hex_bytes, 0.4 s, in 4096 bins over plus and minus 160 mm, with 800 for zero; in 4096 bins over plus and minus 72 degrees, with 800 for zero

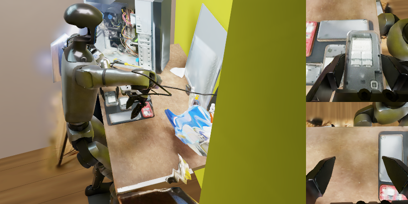R -103 808 937, -51 81 -30, -31 15 94, 80. L -207 859 1097, 18 70 -69, -97 2 -24, 56. Camera 917, 0 63 78, 100 1 0

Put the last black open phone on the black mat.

8008008008008008000187FC80380680080080071E
